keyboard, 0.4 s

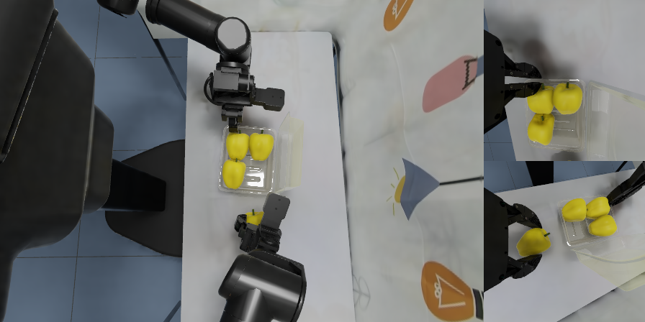R 36 815 -24, 1 96 27, 94 8 -32, 69. L -28 840 269, -1 99 -12, -9 -12 -99, 9. Camera 889, -1 98 19, 100 1 0

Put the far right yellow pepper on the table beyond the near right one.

R> f4 x28 L> x9
